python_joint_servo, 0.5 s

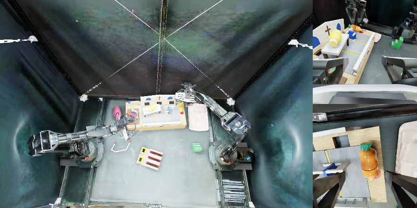R joints -52 13 -2 9 73 41, 320 -167 153, 0 16 -99, -7 -98 -16, 65. L joints 24 -26 58 9 -13 -13, 144 122 194, 34 -87 -35, -91 -39 10, 65. Camera -198 29 1249, 43 -2 -90, 2 -100 3
right.servo_j([-0.915, 0.225, -0.035, 0.155, 1.268, 0.710])
right.gripper.move(0.065)
left.servo_j([0.412, -0.450, 1.021, 0.149, -0.223, -0.234])
left.gripper.move(0.065)

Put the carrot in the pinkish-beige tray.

right.servo_j([-0.910, 0.242, 0.052, 0.172, 1.175, 0.606])
right.gripper.move(0.061)
